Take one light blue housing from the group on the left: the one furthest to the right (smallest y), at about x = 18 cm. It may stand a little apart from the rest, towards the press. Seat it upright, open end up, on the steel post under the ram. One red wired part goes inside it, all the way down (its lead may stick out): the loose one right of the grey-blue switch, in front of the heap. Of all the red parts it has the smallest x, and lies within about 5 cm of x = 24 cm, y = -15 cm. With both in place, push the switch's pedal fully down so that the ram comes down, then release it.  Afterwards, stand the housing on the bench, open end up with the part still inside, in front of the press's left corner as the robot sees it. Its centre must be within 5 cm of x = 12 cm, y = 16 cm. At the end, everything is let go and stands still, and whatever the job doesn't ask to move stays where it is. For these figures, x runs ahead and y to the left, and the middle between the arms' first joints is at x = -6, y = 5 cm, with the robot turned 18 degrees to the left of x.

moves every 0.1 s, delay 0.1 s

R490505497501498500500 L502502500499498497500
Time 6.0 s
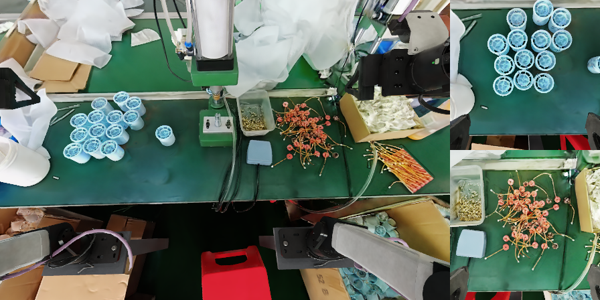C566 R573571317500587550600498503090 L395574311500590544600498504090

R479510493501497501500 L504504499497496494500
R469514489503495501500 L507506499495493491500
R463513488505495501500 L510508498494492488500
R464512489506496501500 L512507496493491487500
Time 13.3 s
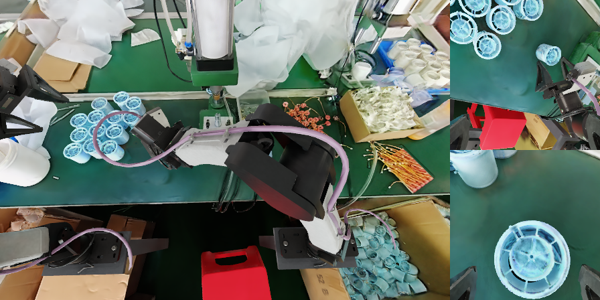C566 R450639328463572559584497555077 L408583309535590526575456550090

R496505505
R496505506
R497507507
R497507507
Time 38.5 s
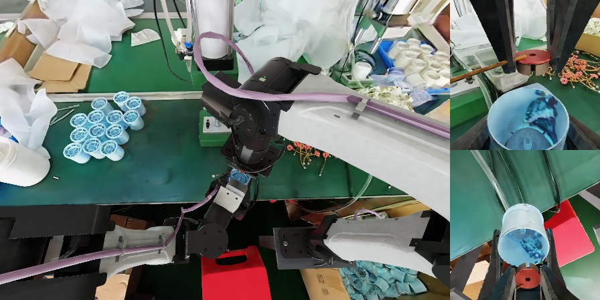C566 R512608286498600493588499453018 L511620286548510587587501451051

R498495500
R499495499
R499495499
R499495499
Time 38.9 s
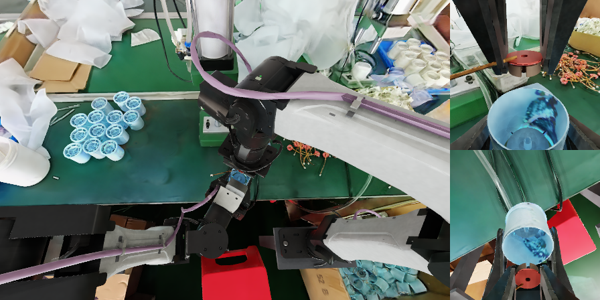C566 R511607286498600493588499452018 L511620286548510587587501451051

R499496499
R500497499
hold
hold
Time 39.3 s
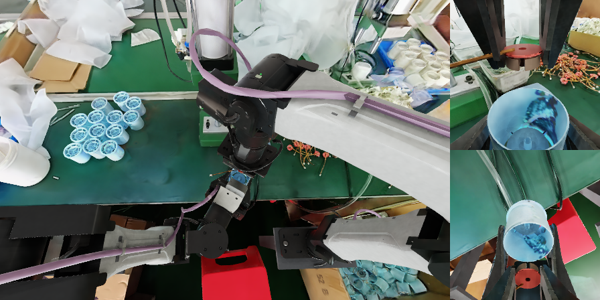C566 R511606286498600493588499452018 L511620286548510587587501451051

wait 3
R500509500
R500517500
R500520499
R500522499
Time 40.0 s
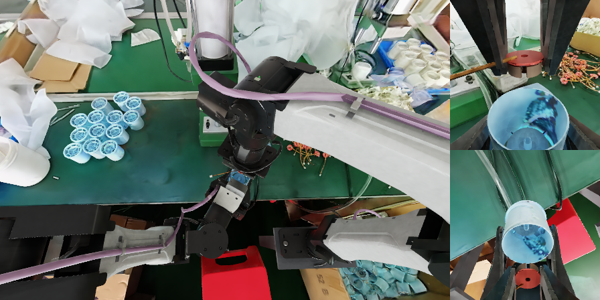C566 R511609285499600492588498453018 L511620286548510587587501451051

R499519501
R499517502
R499514502
R499513501
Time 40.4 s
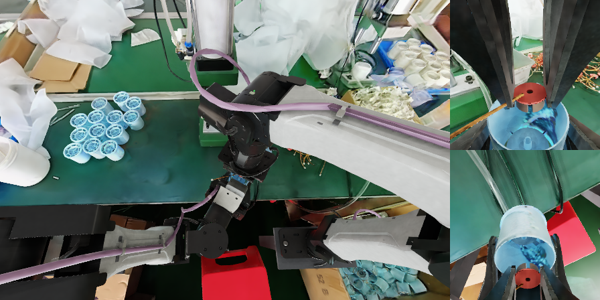C566 R511613285498600493588498453018 L511620286548510587587501451051

R500513501
R501514500
R501515500
R501513500
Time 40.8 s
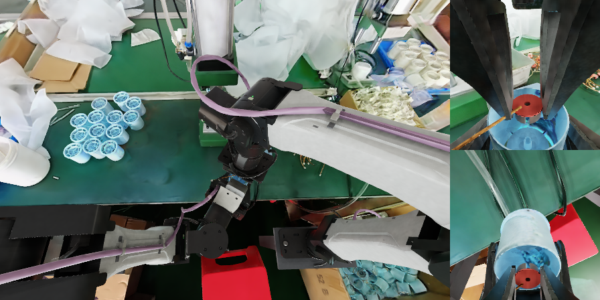C566 R511616285498600493588498453018 L511620286548510587587501451051

R500510501
R500507501
R501506500
R502506500
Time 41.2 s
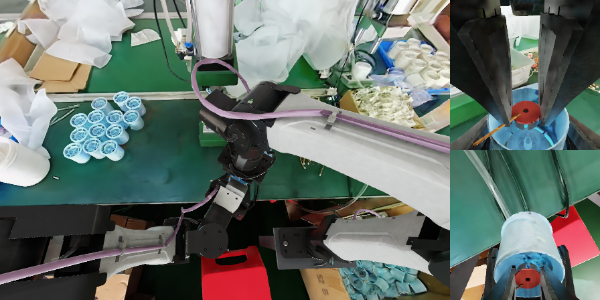C566 R511617285497600493588499453018 L511620286548510587587501451051

R502506499
R502505499
R501503500
hold
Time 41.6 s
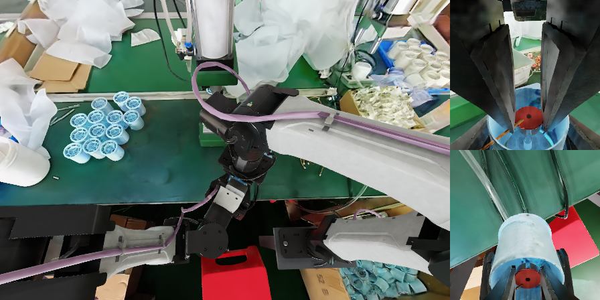C566 R511618285498600493588499453018 L511620286548510587587501451051

hold
hold
hold
hold
R501500500500500500514
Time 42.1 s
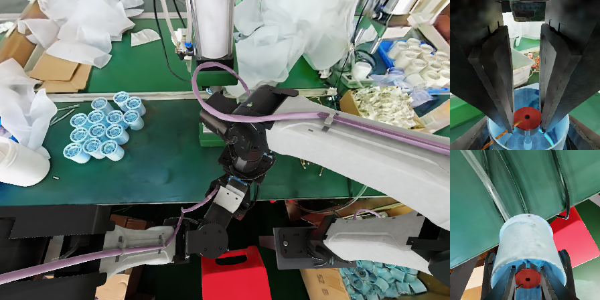C566 R511618285498600493588499453018 L511620286548510587587501451051

R501500500500500500506
hold
hold
hold
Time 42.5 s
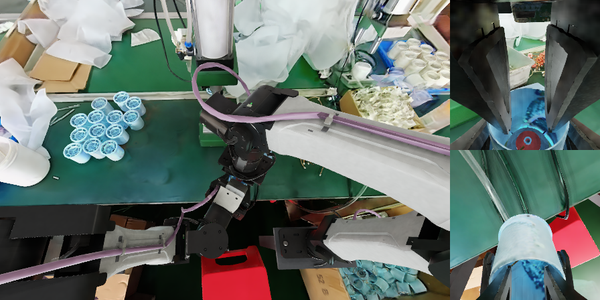C566 R511618285498600493588499453024 L511620286548510587587501451051

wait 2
R500490500
R500479500
R513473501501497500500
R524469503502495500500
R539478503503490499493
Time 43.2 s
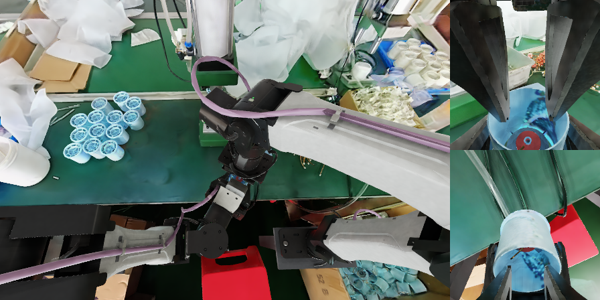C566 R513614285497600494588499453024 L511620286548510587587501451051

R546486505503487498493
R546494505503485498492
R539508511503481497492 L493499505
R531517518504478497493 L486497509
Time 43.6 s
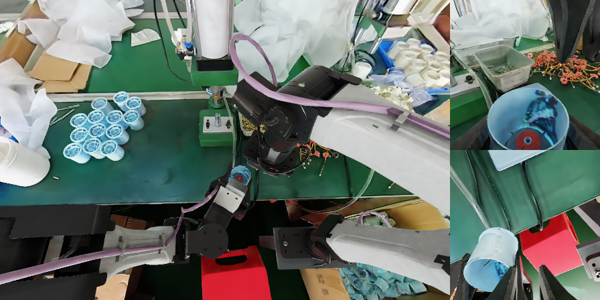C566 R527611289498600498592501460011 L511620286548510587587501451051

R521518521504478498500 L484495510
R511521528506478499500 L480487515500500496490
R505525534507478500500 L477477518501501494490
R502529536506479500500 L475474519501501493490
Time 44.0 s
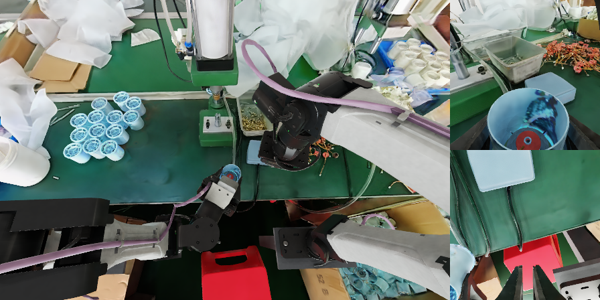C566 R533617295501600500597499477007 L503623290547514587588505452051

R501531538506480500500 L473473521501501493490
R499530541507480500500 L473474521502502493490
R498529540508481501500 L472476520502503494490
R496527538507485501495 L475477518502503494490
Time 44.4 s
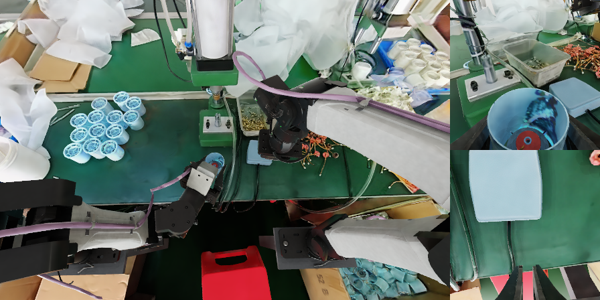C566 R535628304502600503600498492007 L491620298545514588589504454051

R494523535506489501495 L481477515502504494490
R492519531505492501500 L487478511502504494490
R492514528504494502500 L490480509502504494490
R492509526504496502500 L493482507503503495490
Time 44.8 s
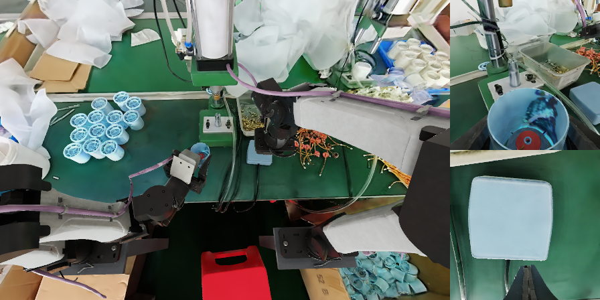C566 R534636311503600505600497500000 L484618303545514588589502454051

R493503522504497502500 L496484504503503495490
R493501520504497502500 L497483503503503495490
R493501518504498502500 L497483503503502495490
R494502518503498502500 L496481505503502495490
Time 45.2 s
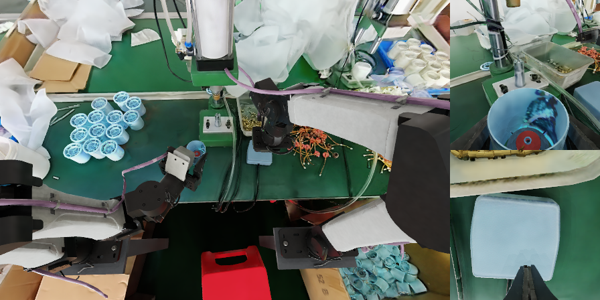C566 R533638314502600506600497502000 L481617304547514587588502453051

R494503518503498502500 L496482505503501495490
R494503519503499502500 L495483505503501495490
R493502518503499502500 L495485504503501496490
R494500516503499502500 L497485503503502496490
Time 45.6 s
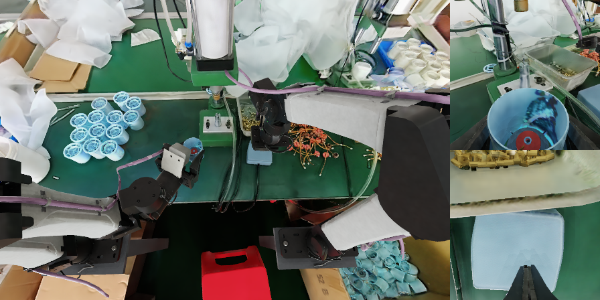C566 R533640316502600506600497502000 L479617305546514588588502453051

R495499513503499501500 L500484502503502495490
R496498511502499501500 L502483501503502495490
R496498511 L502484501503501495490
R496498510 L502484501503501495490
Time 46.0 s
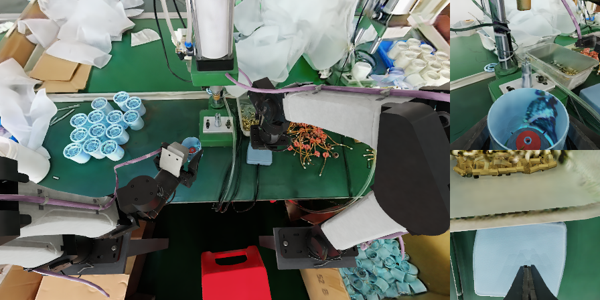C566 R532640317502600506600497502000 L479616306547514587588502452051

R496498510 L501485501503501495490
R497498507 L501486501503501496490
R498499505 L501491501502500497490
R499500502 L501496500
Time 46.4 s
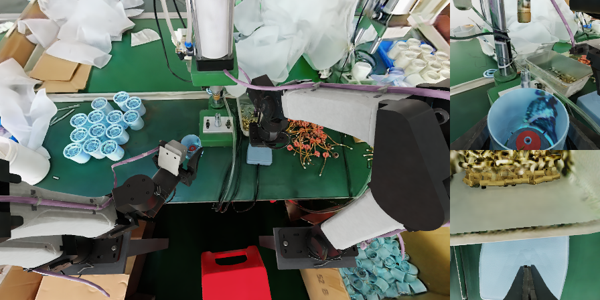C566 R532639319502600508600498503000 L479613306548510587588500452051

hold
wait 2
L504499508
L508496516
L515493528
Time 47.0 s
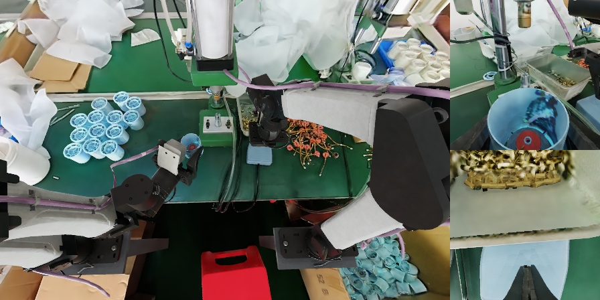C566 R531640319502600508600498503000 L479611308548508588588499452051

L519495533
L517502525498502504490
L516509520496503506490
L514512517496503506490
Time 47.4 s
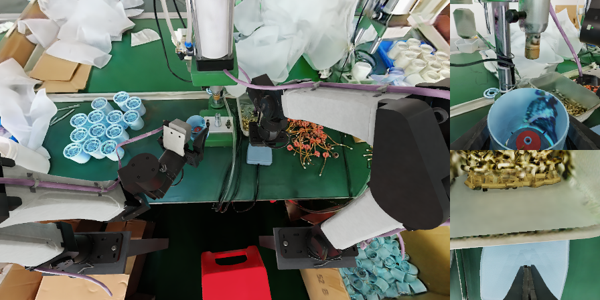C566 R531640319502600508600498503000 L484606317547505588588497453051

L514510518496502505490
L512510516497502505490
L510510512497502505490
L509510510497502504490
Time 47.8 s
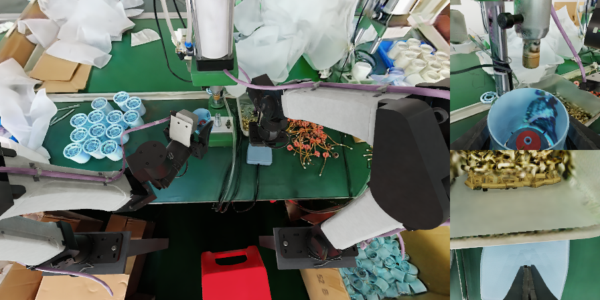C566 R531640319502600508600498503000 L486606322547506588588498453051

L508510510497501504490
L508510510497501504490
L507509510497501503490
L507509510497501503490
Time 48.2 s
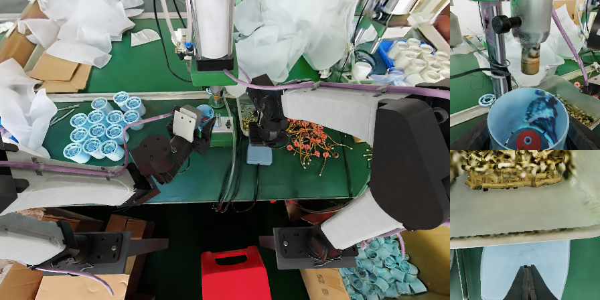C566 R531640319501600508600498503000 L488605325548507588588498452051

L506510507497501503490
L505510505498501503490
L504511503498501503490
L504510503498500503490
